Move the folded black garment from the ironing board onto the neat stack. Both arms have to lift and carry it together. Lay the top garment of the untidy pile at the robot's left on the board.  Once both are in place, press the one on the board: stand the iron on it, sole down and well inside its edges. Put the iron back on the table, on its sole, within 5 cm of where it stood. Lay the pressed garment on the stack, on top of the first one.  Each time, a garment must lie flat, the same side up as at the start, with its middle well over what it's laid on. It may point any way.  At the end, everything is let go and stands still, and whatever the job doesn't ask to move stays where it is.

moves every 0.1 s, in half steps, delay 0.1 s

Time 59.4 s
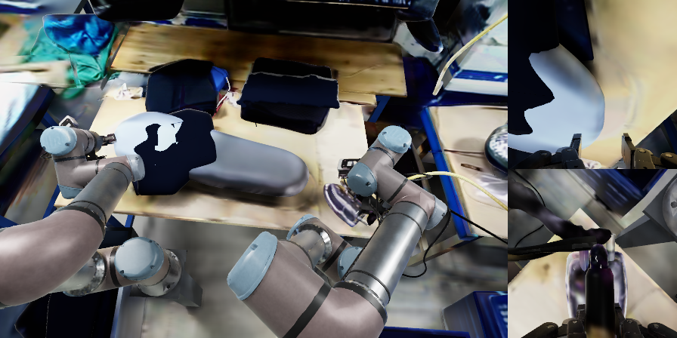C559 R591724359500600499422499438032 L368717408489582557404507472046

R503474504 L494498499
R503476504 L494500499
R503478504 L494500499
R503480504 L494502499
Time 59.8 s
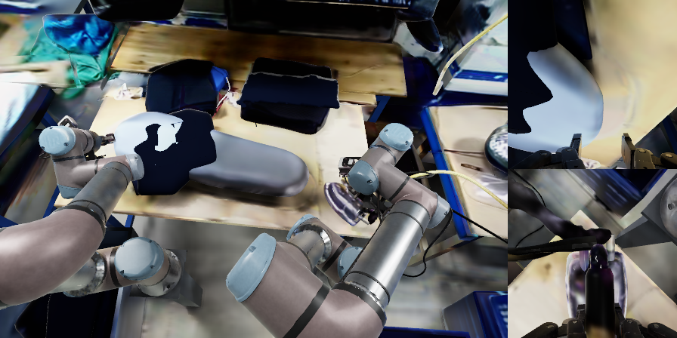C559 R591721359500600499422499438032 L367717408489582557404507472046

R503482504 L496500499
R503482504 L496500499
R503484504
R503484504
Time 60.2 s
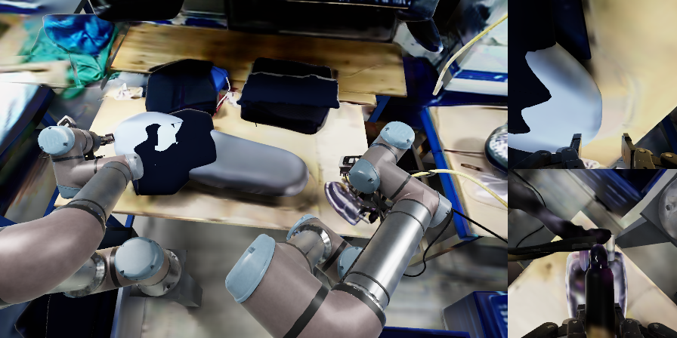C559 R591720359500600499422499438032 L367717408489582557404507472046

R503484504 L496500499
R503486504
R503486504
R503486504
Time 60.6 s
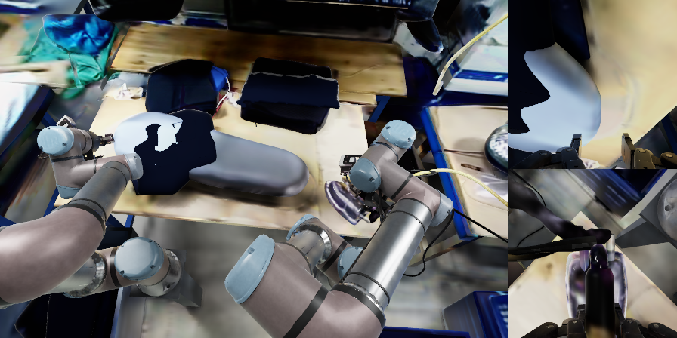C559 R591719359500600499422499438032 L366717408489582557404507472046

R503486504 L498500500
R503486504
R503486504
R503486504 L498500500
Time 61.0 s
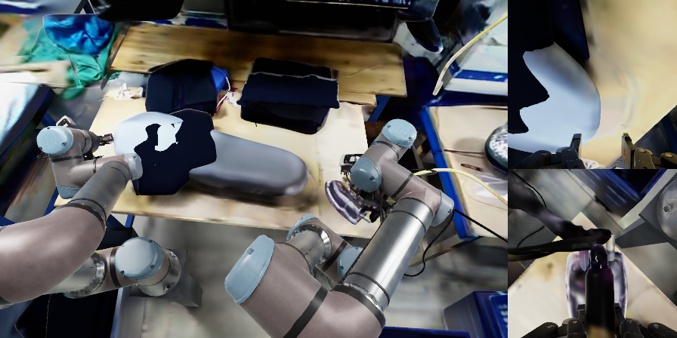C559 R591718359500600499422499438032 L366717408489582557404507472046

R503486504
R503488504
R503490504
R503492504
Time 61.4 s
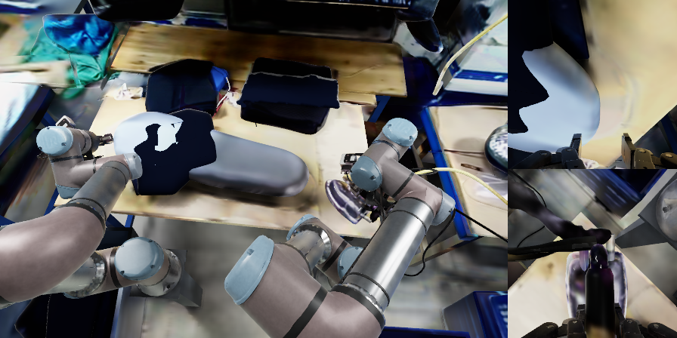C559 R591717359500600499422499438032 L366717408489582557404507472046

R503494504
R503494504
R503496504
hold
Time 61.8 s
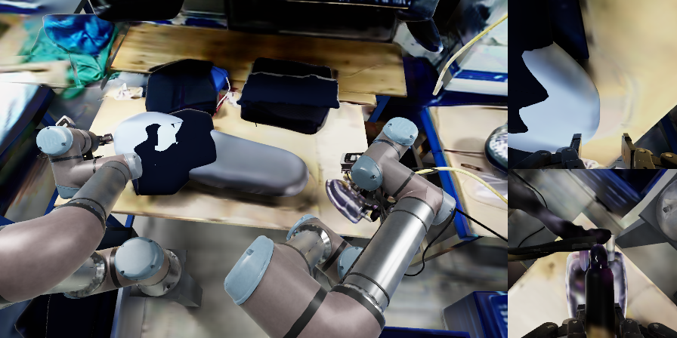C559 R592716359500600500422500438032 L366717408489582557404507472046

hold
hold
hold
hold
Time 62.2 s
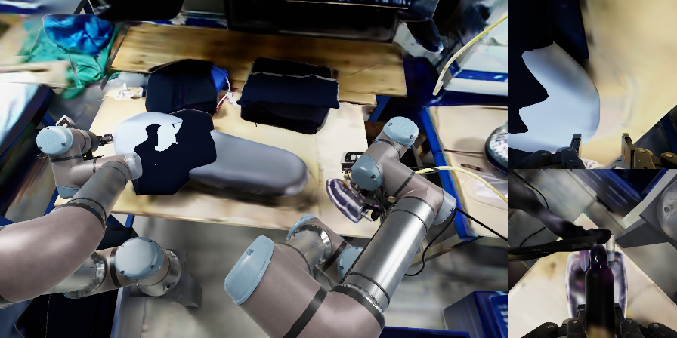C559 R592716359500600500422500438032 L366717408489582557404507472046

hold
R498498502
R495486515
R493468536
R486444562
R478424590
R464406622
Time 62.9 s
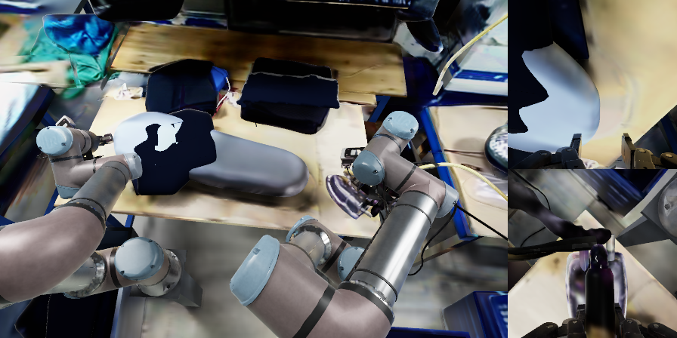C559 R591711365500600500422500438032 L366717408489582557404507472046

R443392651
R418384678
R387382703
R401412661
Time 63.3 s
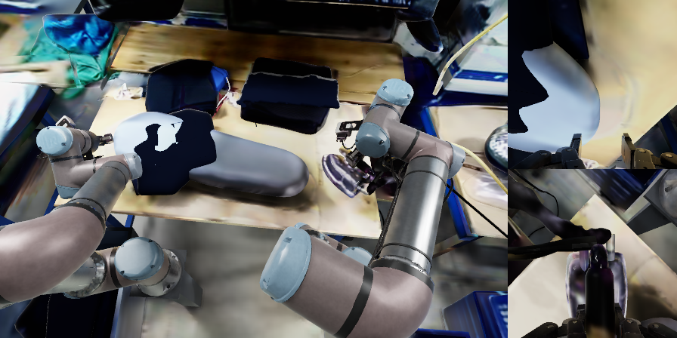C559 R584698383500600500422500438032 L366717408489582557404507472046

R371416674
R331424682
R359442646
R312444659
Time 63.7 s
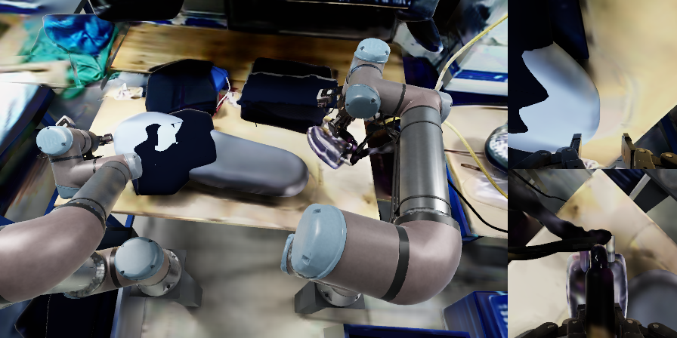C559 R571689402500600500422500438032 L366717408489582557404507472046

R266454661
R302466627
R250474625
R310484586
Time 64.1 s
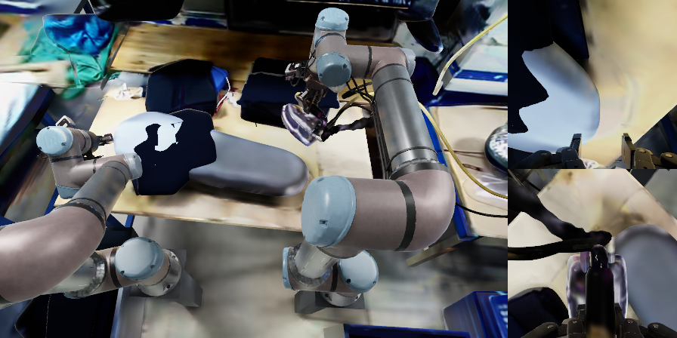C559 R548683421500600500422500438032 L366717408489582557404507472046

R256492583
R204502571
R252504553
R205516536
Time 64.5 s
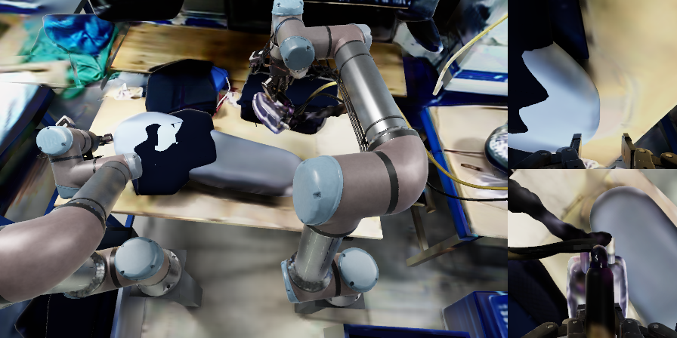C559 R515682433500600500422500438032 L366717408489582557404507472046

R281514517
R240526499
R207536475
R260530474
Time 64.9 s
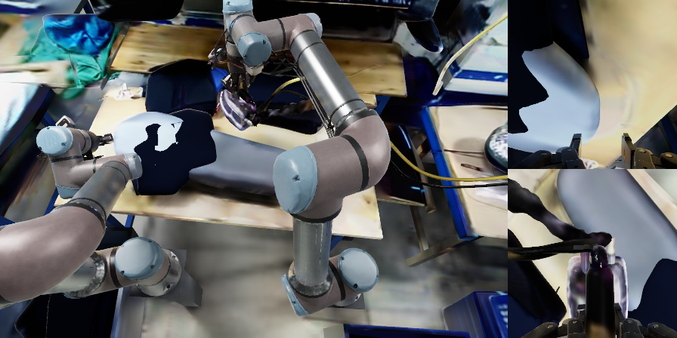C559 R488684435500600500422500438032 L366717408489582557404507472046

R236540450
R239546432
R296536440
R295540426
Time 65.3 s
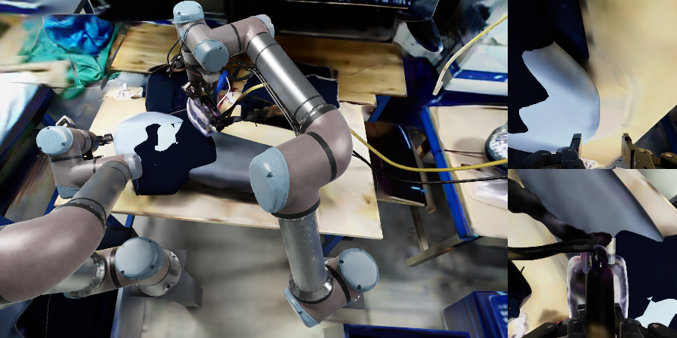C559 R453689430500600500422500438032 L366717408489582557404507472046

R314540422
R333538424
R368530433
R411520453
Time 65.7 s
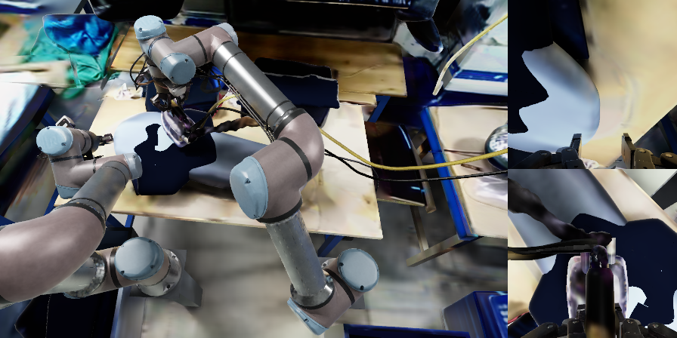C559 R431694421500600500422500438032 L366717408489582557404507472046

R449512472
R474506485
R488502492
R495500495
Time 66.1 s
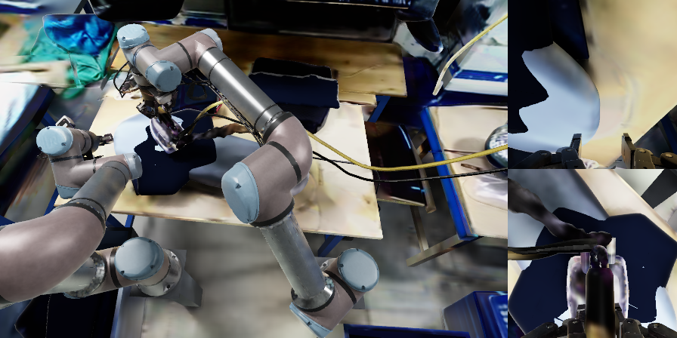C559 R425695418500600500422500438032 L366717408489582557404507472046

R497498496
hold
hold
hold
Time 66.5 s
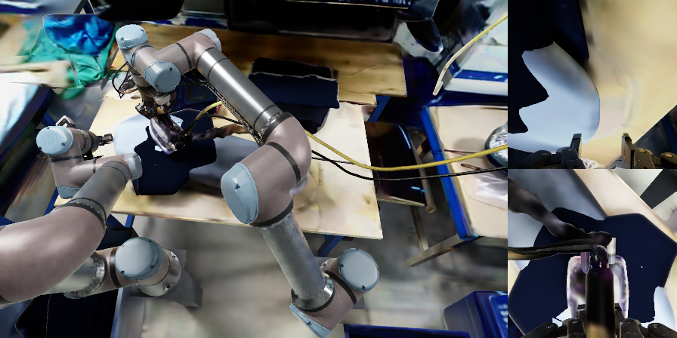C559 R425695418500600500422500438032 L366717408489582557404507472046

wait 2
R502512502
R502524502
R502536502
R500542502
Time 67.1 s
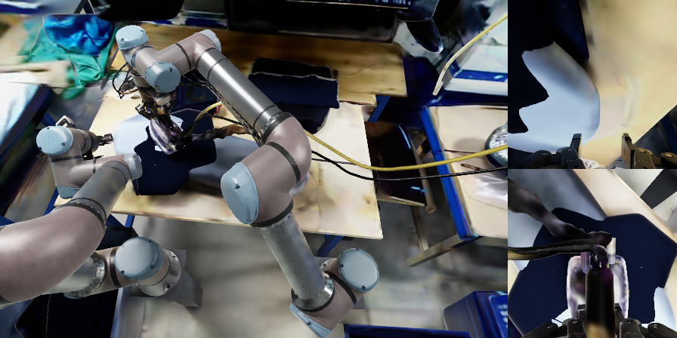C559 R425697418501600499422500438032 L366717408489582557404507472046

R500542502
R500536502
R502532500
R502524500
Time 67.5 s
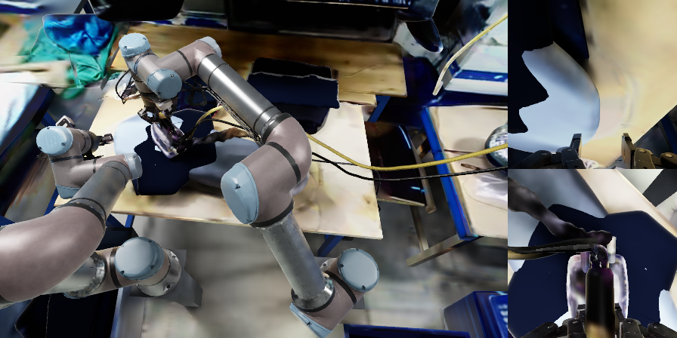C559 R425702418501600499422500438032 L366717408489582557404507472046

R502518500
R502514500500500502520
R502510500500500500520
R502508500500500500520
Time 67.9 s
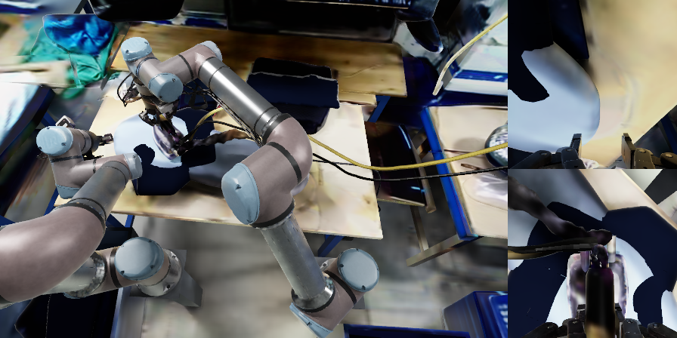C559 R425704418500600500422500438032 L366717408489582557404507472046

R502506500500500500520
R504504499500500500516
R504504499
R504504499
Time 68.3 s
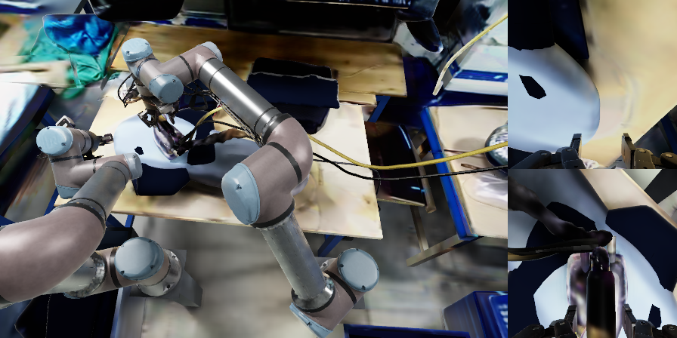C559 R425705418500600500422500438051 L366717408489582557404507472046

hold
hold
hold
R500502502
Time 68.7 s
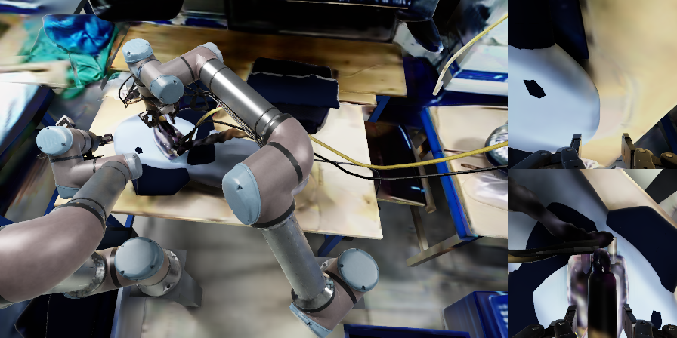C559 R425705418500600500422500438051 L366717408489582557404507472046

R498502502
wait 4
R498502500500500500460
R500502500500500500460
R500500498500500500460
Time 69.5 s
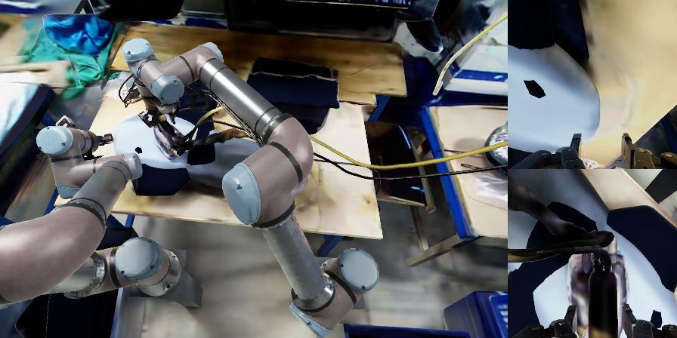C559 R425705418500600500422500438051 L366717408489582557404507472046

hold
R500498498500500500464
R502496500500500498470
R502488500500500498470
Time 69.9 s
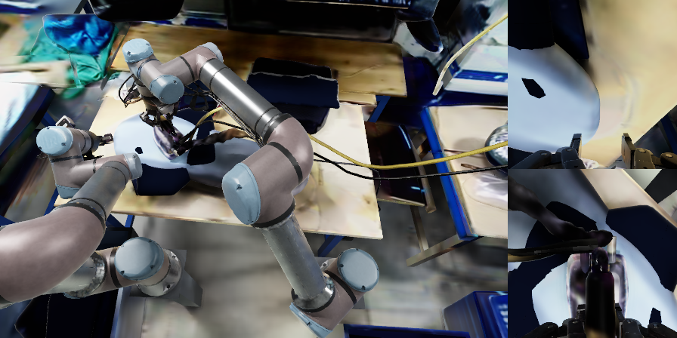C559 R425705418500600500422500438031 L366717408489582557404507472046

R502478500500500498470
R502468500
R500458500
R500450500
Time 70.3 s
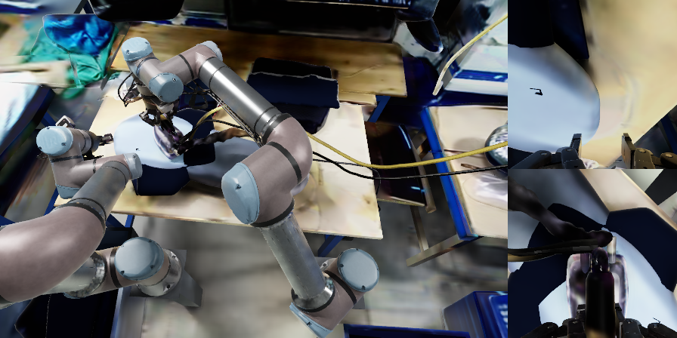C559 R425704418501600499422500438032 L366717408489582557404507472046

R500446500
R500444498
R500454498
R500466498
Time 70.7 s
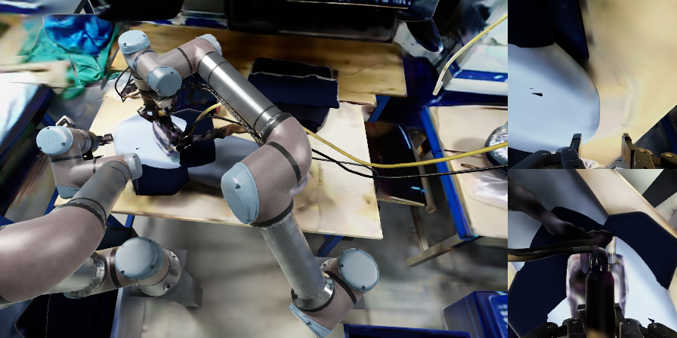C559 R425698418501600499422500438031 L366717408489582557404507472046

R500478500
R500486500
R498490500
R498492500
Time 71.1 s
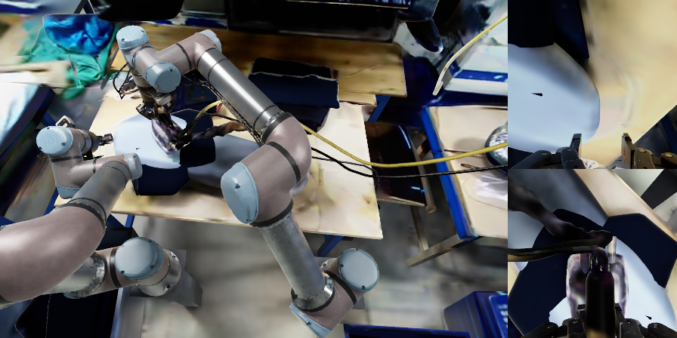C559 R425696418501600499422500438031 L366717408489582557404507472046

R500494500
R500498498
hold
hold
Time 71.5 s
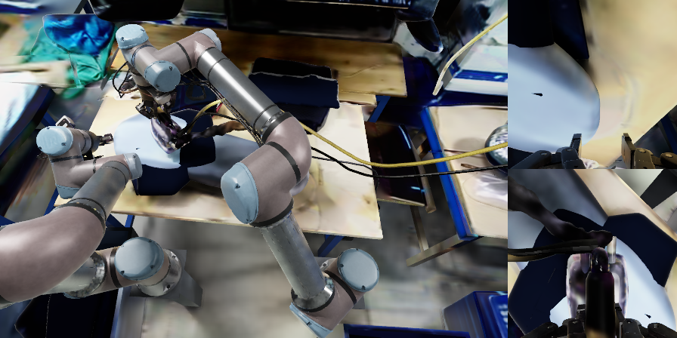C559 R425695418501600500422500438031 L366717408489582557404507472046

R509498504
R537490519
R580476541
R636464566
R695452584
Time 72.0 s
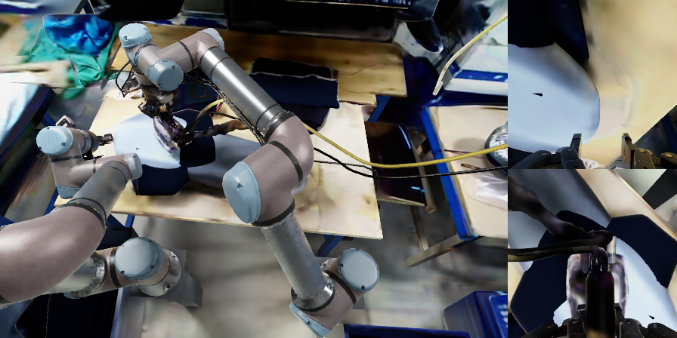C559 R430694420501600500422500438031 L366717408489582557404507472046

R754444594
R713454574
R755452568
R793454552
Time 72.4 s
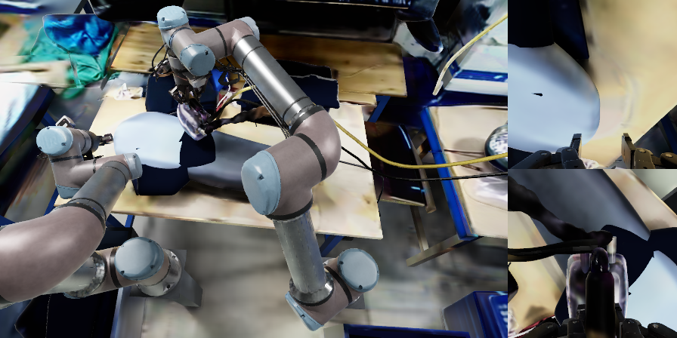C559 R454689430501600500422500438031 L366717408489582557404507472046

R740464536
R786464518
R711476505
R760478485
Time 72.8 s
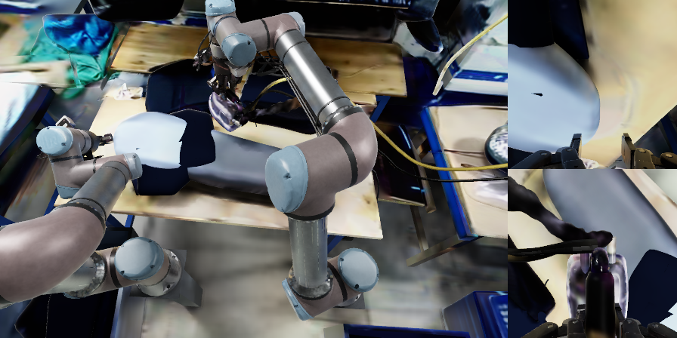C559 R489683435500600500422500438031 L366717408489582557404507472046

R699486483
R752490456
R791498424
R741500430
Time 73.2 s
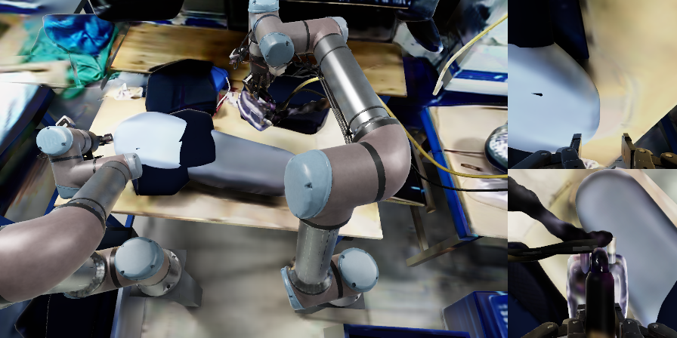C559 R517681432500600500422500438031 L366717408489582557404507472046

R766512394
R691514416
R712528381
R720544348
